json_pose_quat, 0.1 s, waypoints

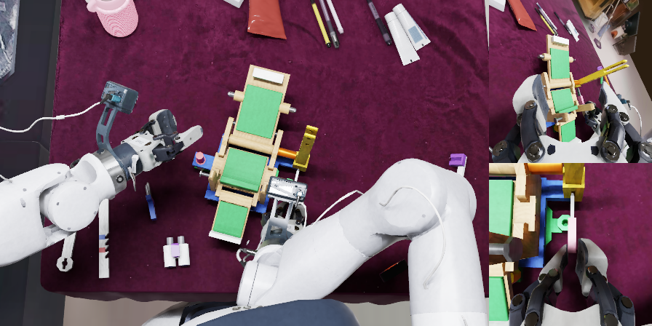R 343 -62 64, 71 -17 -69, -22 -97 1, 10. L 445 128 252, 60 -73 -33, -41 -63 66, 70. Camera 118 21 1326, 24 0 -97, 2 -100 0
{"right": {"position": [0.343, -0.062, 0.064], "rotation": [0.050, 0.912, -0.101, 0.393], "gripper": 0.010}, "left": {"position": [0.445, 0.128, 0.252], "rotation": [0.426, 0.814, -0.046, 0.392], "gripper": 0.070}}

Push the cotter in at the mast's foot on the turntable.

{"right": {"position": [0.344, -0.062, 0.058], "rotation": [0.054, 0.907, -0.109, 0.403], "gripper": 0.000}, "left": {"position": [0.446, 0.128, 0.252], "rotation": [0.427, 0.815, -0.045, 0.389]}}
